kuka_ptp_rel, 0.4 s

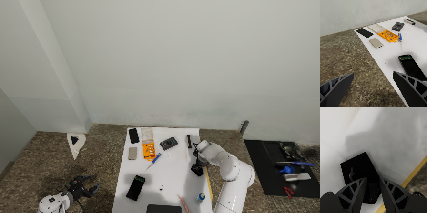R joints 29 -69 -76 -81 114 40 21, 464 -256 18, 0 0 -100, 62 -79 0, 21. L joints 130 -62 -166 -129 -15 49 -83, 262 402 201, 74 -33 -59, -42 -91 -1, 80. Camera -75 16 1179, 70 3 -71, 6 -100 2

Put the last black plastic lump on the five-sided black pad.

R: PTP_REL {A1 1.58, A2 0.05, A3 -0.28, A4 -0.58, A5 -0.23, A6 0.64, A7 0.86}
R: GRIP(22.2)
